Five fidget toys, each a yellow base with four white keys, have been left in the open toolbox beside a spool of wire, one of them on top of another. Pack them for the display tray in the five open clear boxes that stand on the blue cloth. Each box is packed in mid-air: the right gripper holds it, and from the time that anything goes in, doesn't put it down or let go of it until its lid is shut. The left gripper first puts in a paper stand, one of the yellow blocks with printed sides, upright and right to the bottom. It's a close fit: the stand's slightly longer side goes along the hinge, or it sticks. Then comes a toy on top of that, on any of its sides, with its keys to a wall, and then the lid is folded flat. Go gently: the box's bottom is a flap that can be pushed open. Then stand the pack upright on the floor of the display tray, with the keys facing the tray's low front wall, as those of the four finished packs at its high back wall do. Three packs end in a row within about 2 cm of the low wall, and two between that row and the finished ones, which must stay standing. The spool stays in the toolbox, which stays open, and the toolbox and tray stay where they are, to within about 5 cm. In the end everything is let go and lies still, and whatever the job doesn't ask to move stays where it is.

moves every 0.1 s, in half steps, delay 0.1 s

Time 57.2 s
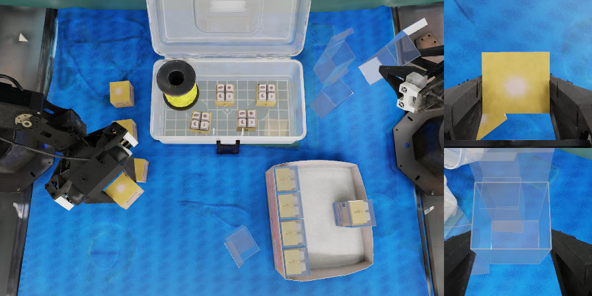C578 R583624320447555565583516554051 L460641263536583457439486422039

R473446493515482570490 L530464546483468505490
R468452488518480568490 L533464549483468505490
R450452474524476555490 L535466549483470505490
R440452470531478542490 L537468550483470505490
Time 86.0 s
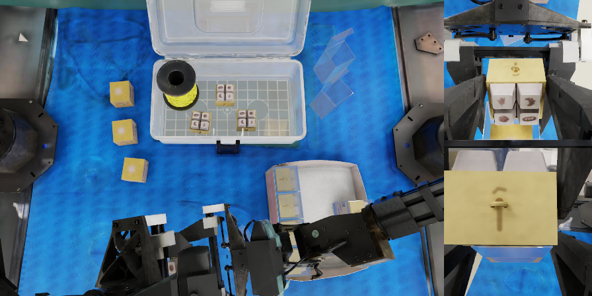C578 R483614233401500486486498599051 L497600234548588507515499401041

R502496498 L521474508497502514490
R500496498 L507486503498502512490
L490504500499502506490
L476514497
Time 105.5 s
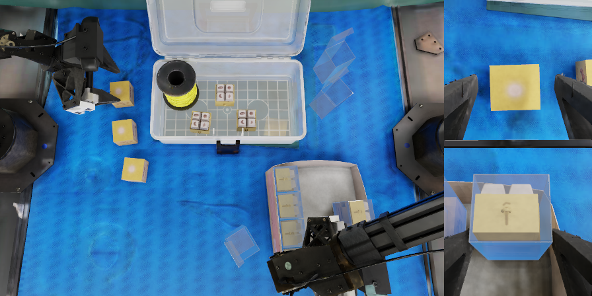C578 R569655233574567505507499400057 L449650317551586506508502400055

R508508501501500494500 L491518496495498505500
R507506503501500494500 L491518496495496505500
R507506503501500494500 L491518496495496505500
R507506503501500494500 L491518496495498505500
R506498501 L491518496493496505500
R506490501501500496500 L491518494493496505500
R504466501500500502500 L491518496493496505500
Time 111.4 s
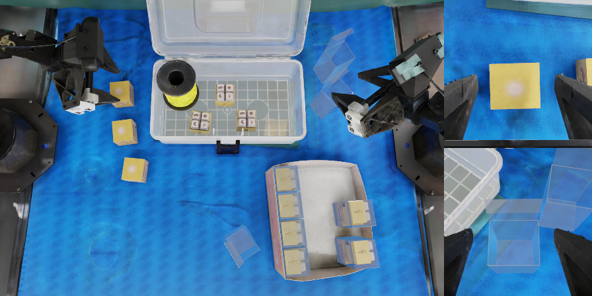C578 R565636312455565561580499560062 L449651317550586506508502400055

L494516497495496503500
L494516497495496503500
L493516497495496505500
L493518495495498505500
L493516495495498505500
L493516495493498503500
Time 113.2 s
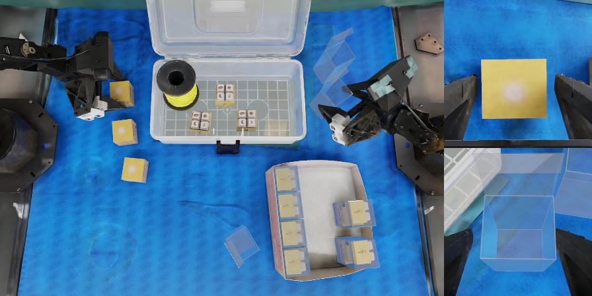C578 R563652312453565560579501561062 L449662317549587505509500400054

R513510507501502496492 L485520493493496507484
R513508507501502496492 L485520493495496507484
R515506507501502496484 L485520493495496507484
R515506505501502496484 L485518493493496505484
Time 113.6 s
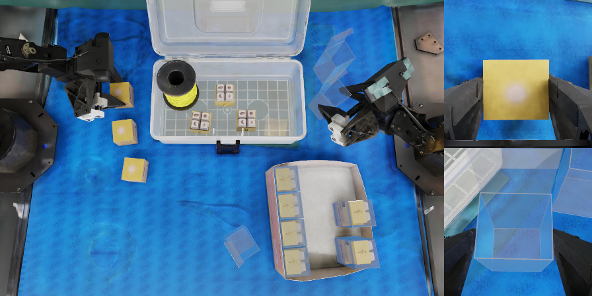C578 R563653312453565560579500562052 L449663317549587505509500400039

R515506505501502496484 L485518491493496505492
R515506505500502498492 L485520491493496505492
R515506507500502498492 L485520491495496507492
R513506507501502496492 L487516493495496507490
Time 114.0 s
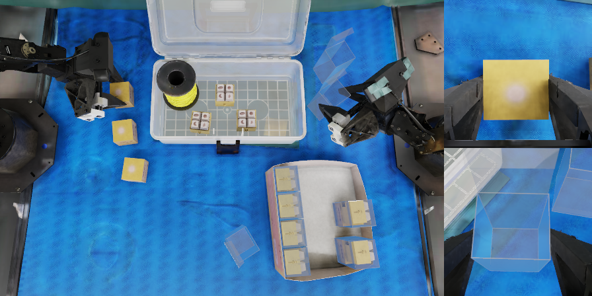C578 R563653312453565560579501562051 L449663317550587505510500400039

R513506505 L489512494495498505490
R511500506500504498490 L495496495
R507492505500504500490 L498480498496498501490
R503468505500502502490 L502464498493494497490
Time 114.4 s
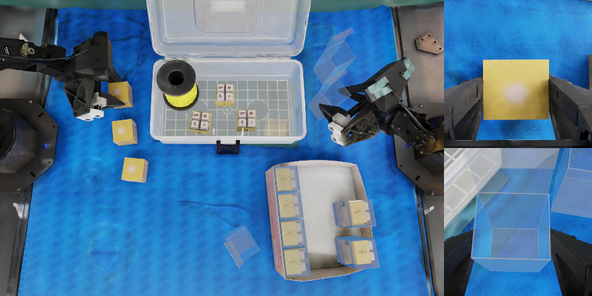C578 R563653312453565560579500561051 L448661317549587505511499401039

R497446504499502504490 L504454499489492496490
R499422504500504508490 L509452498481488492490
R503410505500504510490 L513454496477486492490
R500408502501498525490 L522456492476488489490
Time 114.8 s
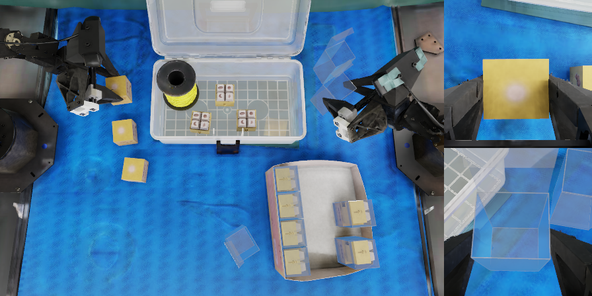C578 R563643312452564560579501561051 L450652316553585501514492401039

R493410495503490539490 L529454489474492489490
R480424486504482554490 L535456486473494491490
R473436481507476560490 L539456489475496493490
R457450469504472554490 L541460485475500493490
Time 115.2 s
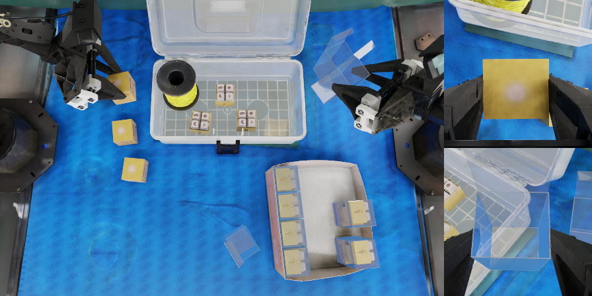C578 R560627312434547558573522565051 L455643314559580492517478404039

R446456461504468545490 L544460482476502496490
R433466455500466535490 L546462480476504496490
R425476453497466528490 L548464481476506497490
R414484449490466519490 L548464481478508498490
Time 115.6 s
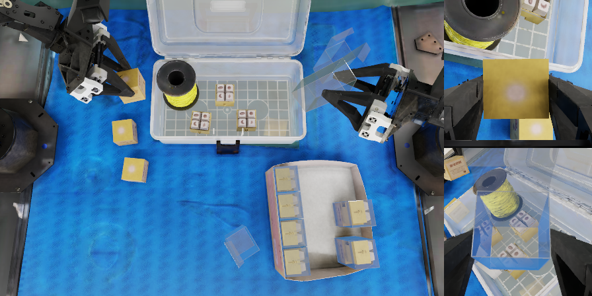C578 R548618303412523541547545576051 L464633311562576480513465407039

R407482442487464514490 L550462481478508498490
R402486439482462509490 L553462479478508498490
R400490438481460505490 L554460482478508498490
R397496440482462501490 L554462482480510498490
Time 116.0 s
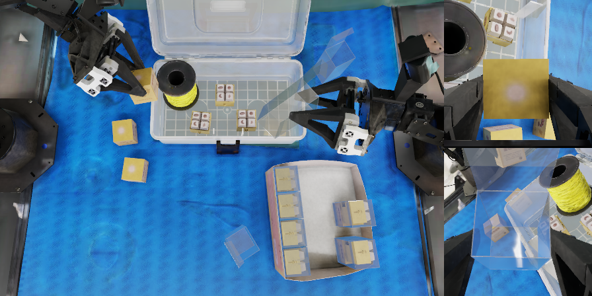C578 R533617293404520520528557577051 L471626308563572470507457410039

R397500440482462497490 L553462479480510500490
R401498443481462492490 L555462480480510500490
R405500445484464489490 L555462480480510500490
R411502453488468486490 L553462479480510500490
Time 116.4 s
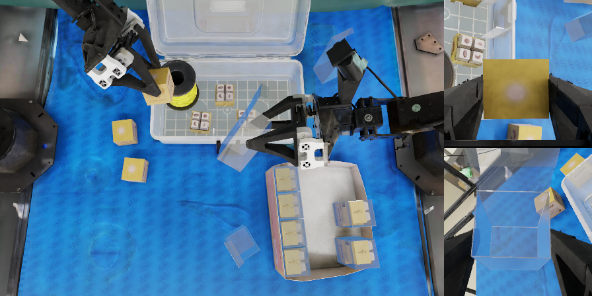C578 R512618281404526490512570570051 L480617304561568458500447415039

R415500453493468484490 L553464477477512502490
R426498462497474483490 L553466476477512504490
R435496467501478484490 L551466477477514504490
R448496476505482485490 L552466475477516506490
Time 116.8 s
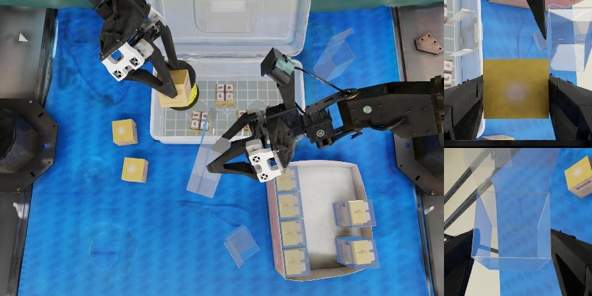C578 R500620273410535474509574566051 L488611300557563448495439421039

R459492482507486485490 L550466473474516507490
R474490489509492487490 L548466470472516509490
R483486495510494492490 L544466470471518511490
R491482494509496498490 L534472470471518513490
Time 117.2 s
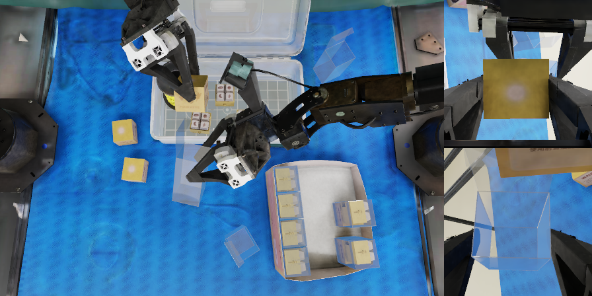C578 R493622270418547468515572568051 L496603294547557432491427432039

R496482497506498503490 L526476470473516513490
R498484498 L511486461478512510490
R498480500 L503496452482510509490
R498482500 L492504446489506506490
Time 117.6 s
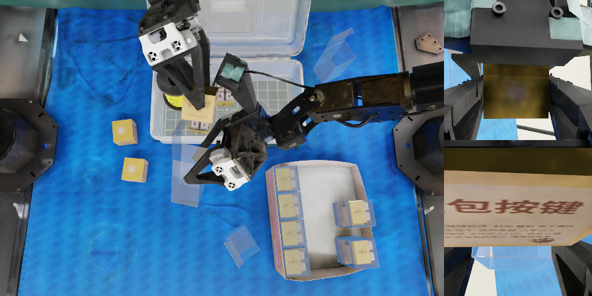C578 R493622270418548468514570570051 L498600288537551423490419442039

R498482500 L482510444493502505490
R498482500 L476512455
R498480500 L475510469
R498480500 L485518485
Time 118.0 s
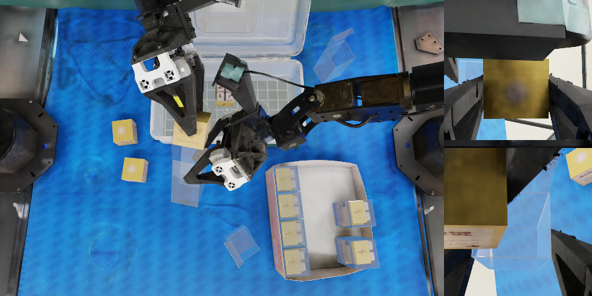C578 R493622270418548468515570570051 L494602280535551421491418443039

R500482498 L491520494
R500482498 L497516495
R500484498 L498510498
R500482498 L500504498
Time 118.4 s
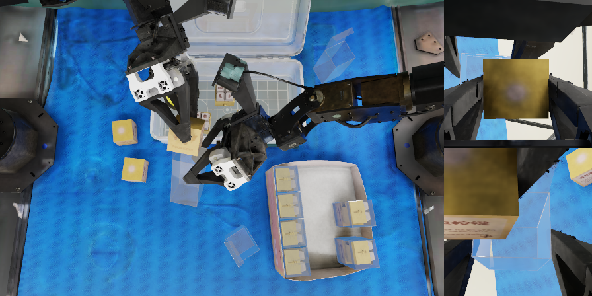C578 R493622270418548468514570570051 L493604280535551421491418443039

R500482498
R500484498
R500484498
R500484498
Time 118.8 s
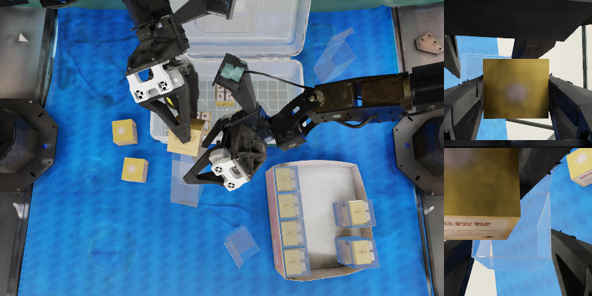C578 R493622270418548468514570570051 L493604279535550421491418444039

R500484498
R500484500
R500484500
R500484500
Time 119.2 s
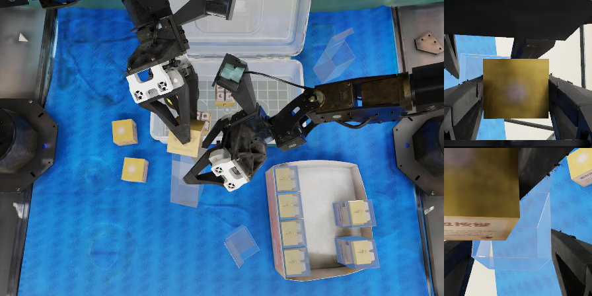C578 R493621270418548468514570570051 L493604279535550421491417444039

R500488500
R500490500
R500492500
R500492500
R500492500
R500494500
R500494500
R500496500
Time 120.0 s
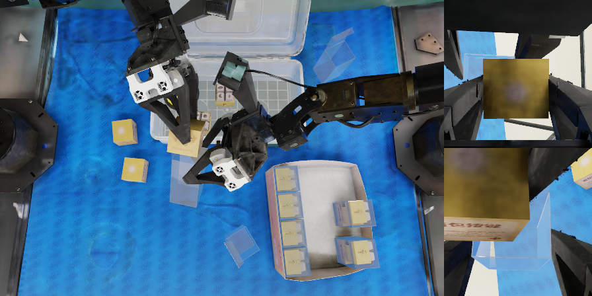C578 R493620270418547468513570570051 L493604279535549421491417445039

R500496500
R500496500
R500496500
hold
hold
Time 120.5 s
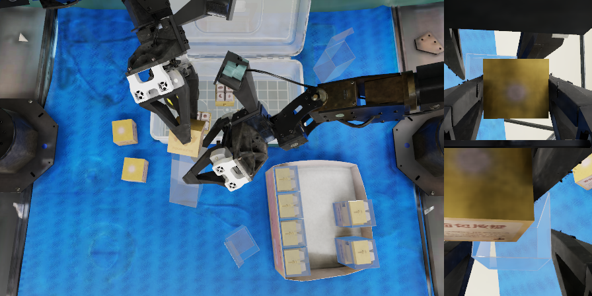C578 R493620270417547468513571570051 L493605279535549421491417445039

hold
L503508496503502496490
L505518495507502495490
L507528493509504496490
L508534491511506496490
L504534491507504497490
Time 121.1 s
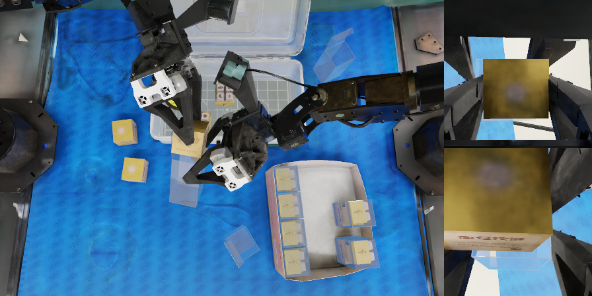C578 R493620270417547468513571570051 L495608279536552422487420441039

L499534494
L497528493506502499490
L498522489511502498490
L495516483515502497490
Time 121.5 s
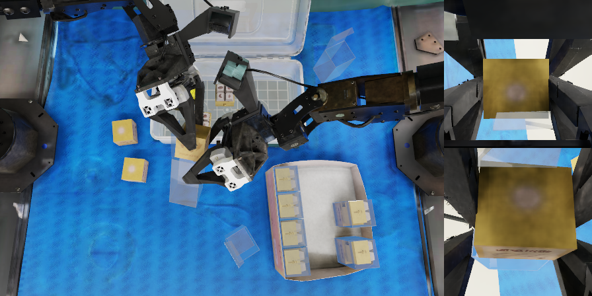C578 R493620270417547469513570570051 L495613278536553424486422439039

L495512481519500497490
L494510487517500497490
L496506487514500499490
L497502493508500500490
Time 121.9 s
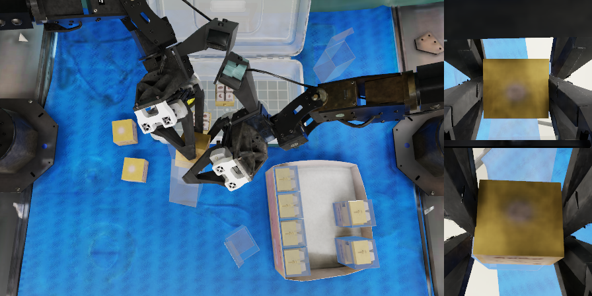C578 R493620270417547469513570570051 L495615276537559428484428433039

L497498495
L496498497
hold
hold
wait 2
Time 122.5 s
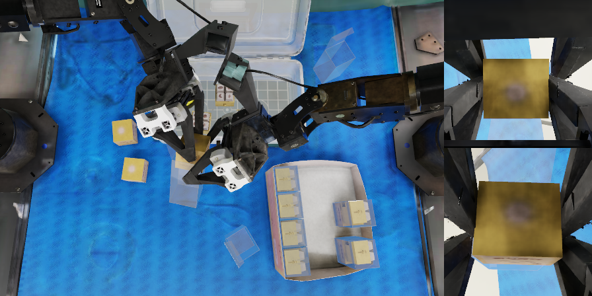C578 R493620269417547468513570570051 L495615275537560429484429431039

hold
hold
hold
hold
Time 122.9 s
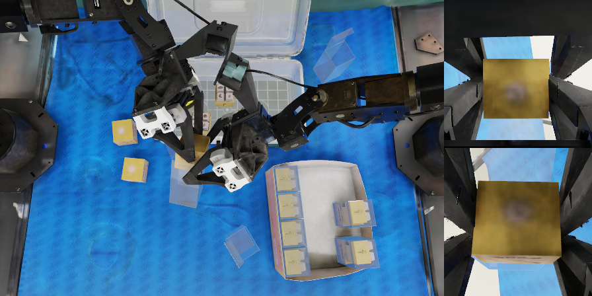C578 R493620269417547468513570570051 L494615275537561430484430431039

hold
L498498500
L496496497
L496496497
L496496497
L498496500500500498525
L500496500500500498525
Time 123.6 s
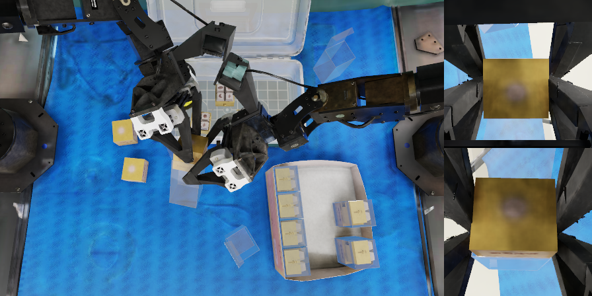C578 R493620269417547468513570570051 L494614275537561430484430431042

L500498500500500498517
hold
hold
hold
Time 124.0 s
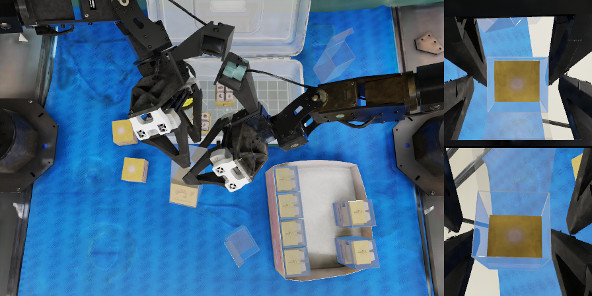C578 R493620269417547468513570570051 L493614275537561430484430431062

hold
L502494502
L500492502
L489470524
L477450547501500496500
R499498494502496502490 L473438576
R498496489503494507490 L470436592
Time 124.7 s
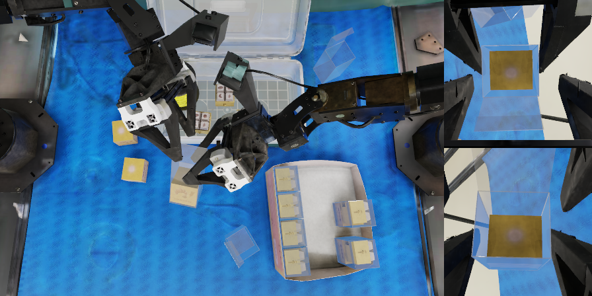C578 R493619269417546468512570570051 L490608280537561429482430431062

R493494472505486515490 L478454596500498500495
R489494459506482522490 L486470595500498500495
R490502447508482524490 L494484595
R490510437507482526490 L498494595
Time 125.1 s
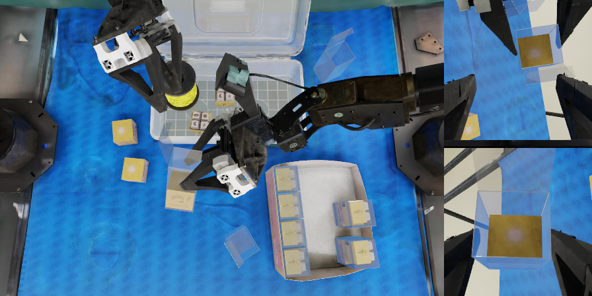C578 R491615265414536463495565576051 L486602295537561430482430431058

R492512435509486526490 L499498593504500499500
R492514437511488527490 L499498591507502497500
R491514441515494527490 L509510571526516493500
R491512439517496530490 L519520552543526490500
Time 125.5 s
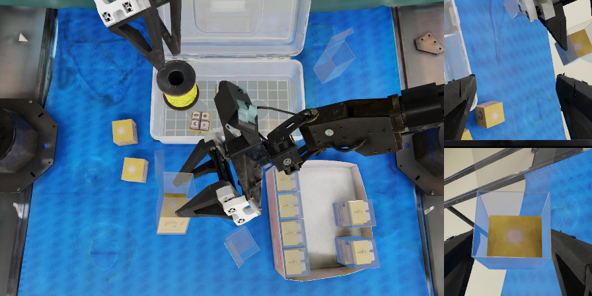C578 R488614257412524460478555581051 L486601308537563432480434428058

R493512442519502528490 L536540525553542490500
R493514442521506528490 L550556505555552490500
R493512442523510527490 L563572488554560494500
R491512441526512525490 L571578481552562496500
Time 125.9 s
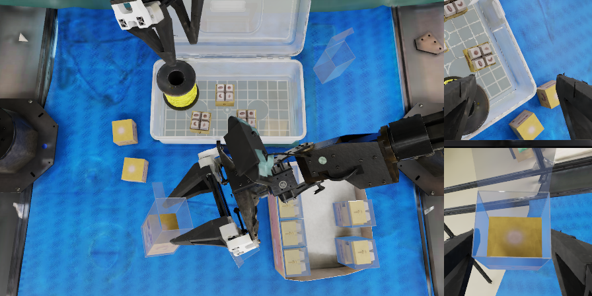C578 R486612246407509465469532590051 L493610312523582448451463421058

R488510443528516524490 L576584476549564497500
R486504444530520524490 L579586472547566497500
R488502447529522520490 L579586470545568496500
R492504448528522515490 L577584470545568496500
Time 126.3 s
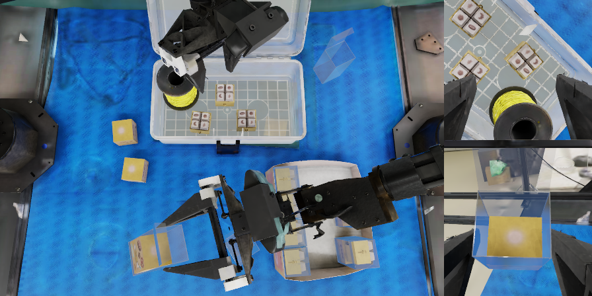C578 R484611238403500477477507597051 L505625306507594467420485442058

R493506464519516510490 L568576472545566496500
R496510477509510504490 L563572477545566496500
R496510489 L550558485543562498500
R499508494 L538550493543558500500
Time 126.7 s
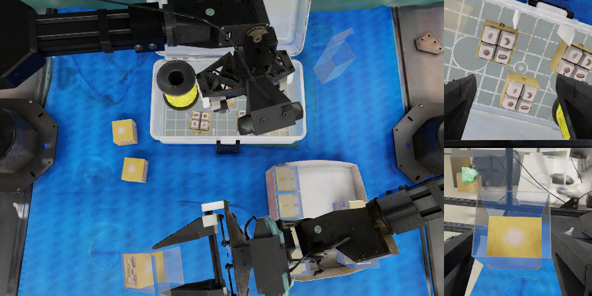C578 R483610234401498485485497599051 L516638300499600492402497479058

R502512490 L522540500531538500500
R502510488 L513536505518522499500
R502510488 L506522509509508498500
R502510488 L500516512
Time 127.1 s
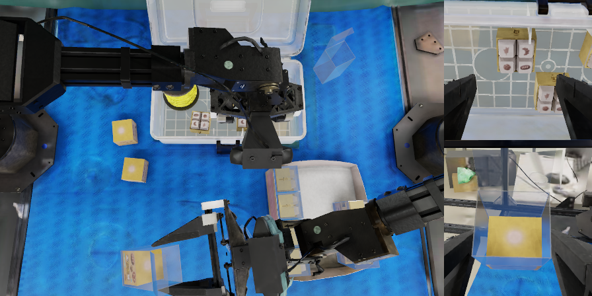C578 R483610234401498485486497599051 L519643298500600504400500497058

R502510488 L500508510
R502508490 L499504508
R501504494 L499504508
L499504508
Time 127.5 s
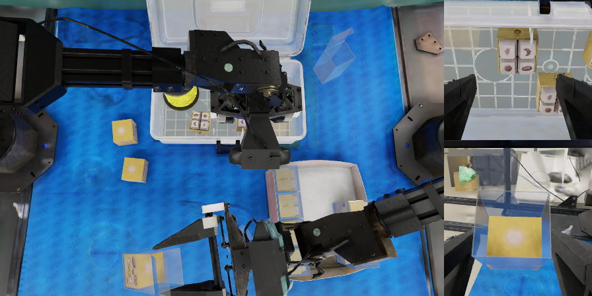C578 R483612233401498485485497599051 L519644299500600505400500498058

L500502508
L500502508
L500502508
L500502508
L498508510
L499510508
L495526507502500502500
L494538509
L495556507
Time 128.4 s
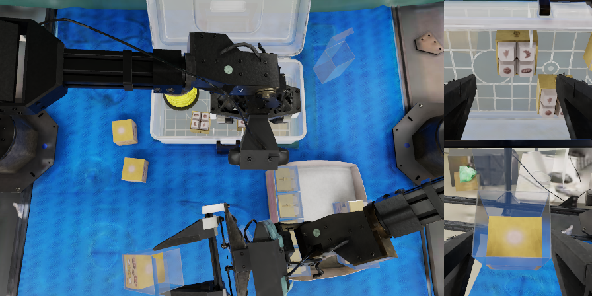C578 R483612233401498484485497599051 L519648299500600506400500499058

L495564505
L497566507
L497562507
L497552507
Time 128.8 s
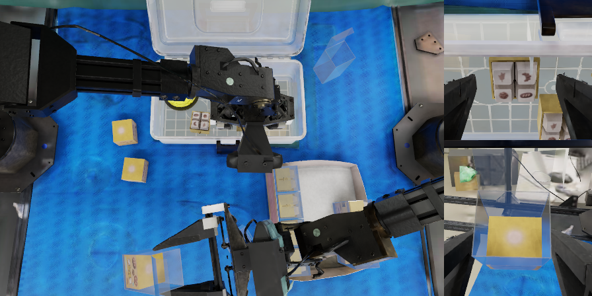C578 R483612233401498484485497599051 L518658299499600506400500499058

L497544506
L497530506
L497520506
L497512507502498502492
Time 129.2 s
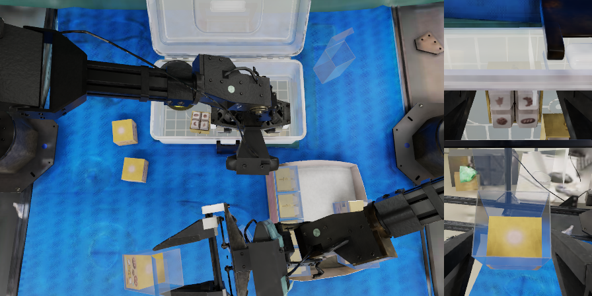C578 R483612233401498484485497599051 L518663299500600506400500500058

L497506507502498502492
L497504504502498502484
L499502504502498500484
L499502504500498500484
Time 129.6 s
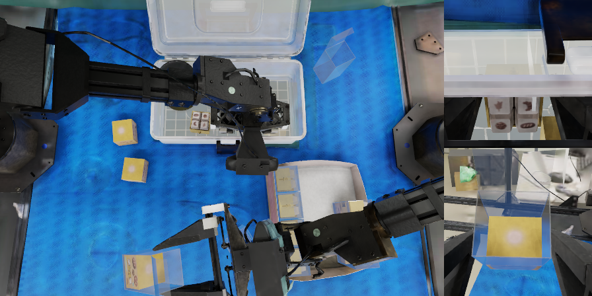C578 R483612233401498484485497599051 L518664299499600506400499500042

L499500506500496500484
L499500504500496500492
L499500504500498500492
L499500504500498500492
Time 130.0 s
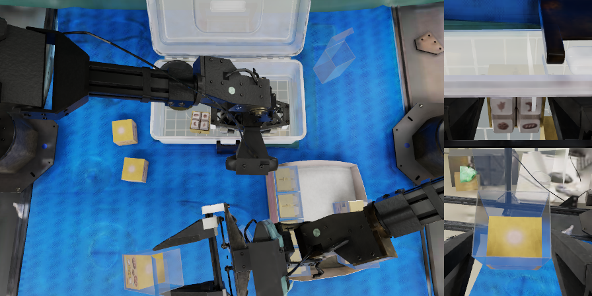C578 R483612233401498484485497599051 L518664299499600506400499500041

L499500504
L501496504
L503490505
L507464505501496496490
L511440506501498494490
L511408506501498492490
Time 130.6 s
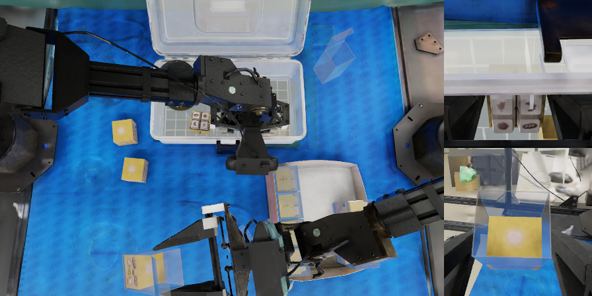C578 R483612233401498484485497599051 L518663299497600506400497499041

L511380504501498492490
L499362504501498492490
L485356505501498492490
L473348505501496492490
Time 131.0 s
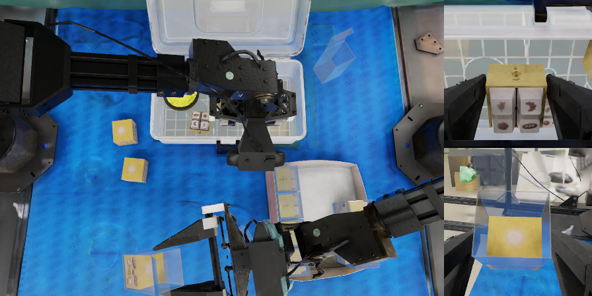C578 R483612233401498484485497599051 L517645299498600506400498499041

L464344505502492490490
L463354501503476484490
L464362497506460479490
L466378485505444472490
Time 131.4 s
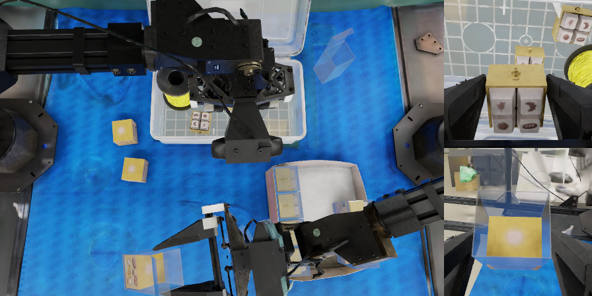C578 R483612233401498484485497599051 L511622299504600508401505486041

L467394469504434468490
L472406446501430464490
L474410432497432461490
L477420416491436460490
